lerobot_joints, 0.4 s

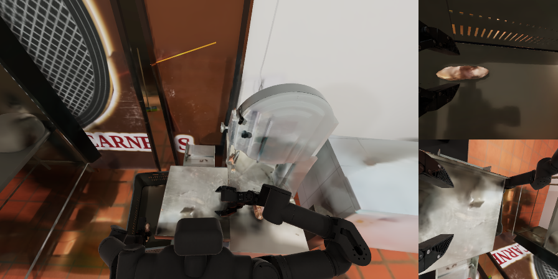R joints 72 -100 -100 -151 -77 50 28, 308 -66 717, 20 65 -73, 97 0 26, 91. L joints 145 134 68 -55 108 -10 18, 292 462 86, 36 21 -91, 16 -97 -16, 60. Camera -72 -46 1602, 67 3 -74, 4 -100 0
{"right_j1.pos": 71.9, "right_j2.pos": -99.7, "right_j3.pos": -100.3, "right_j4.pos": -151.2, "right_j5.pos": -76.7, "right_j6.pos": 49.9, "right_j7.pos": 28.4, "right_grip.pos": 84, "left_j1.pos": 144.9, "left_j2.pos": 134.4, "left_j3.pos": 68.1, "left_j4.pos": -54.8, "left_j5.pos": 108.3, "left_j6.pos": -9.8, "left_j7.pos": 18.3, "left_grip.pos": 56}

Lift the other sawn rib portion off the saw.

{"right_j1.pos": 71.9, "right_j2.pos": -99.7, "right_j3.pos": -100.3, "right_j4.pos": -151.2, "right_j5.pos": -76.7, "right_j6.pos": 49.9, "right_j7.pos": 28.4, "right_grip.pos": 85, "left_j1.pos": 132.5, "left_j2.pos": 112.7, "left_j3.pos": 66.7, "left_j4.pos": -88.6, "left_j5.pos": 100.4, "left_j6.pos": -5.5, "left_j7.pos": 27.2, "left_grip.pos": 62}
